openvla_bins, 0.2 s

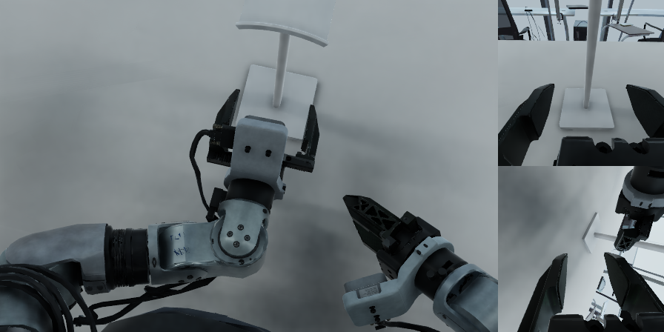R 120 52 626, -56 -45 70, -35 -63 -69, 39. L 28 -68 645, 23 -87 44, 97 23 -7, 81. Camera 691, 0 -28 -96

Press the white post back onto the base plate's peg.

done
